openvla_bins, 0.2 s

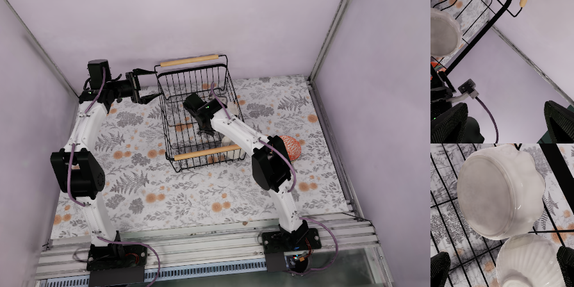R 25 -78 1019, 28 -4 96, 96 9 -28, 93. L -211 -210 926, 87 -26 42, -14 -95 -29, 70. Camera 1000, -2 -49 -87

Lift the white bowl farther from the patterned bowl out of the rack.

131 128 136 128 128 128 255 128 128 128 128 128 128 191
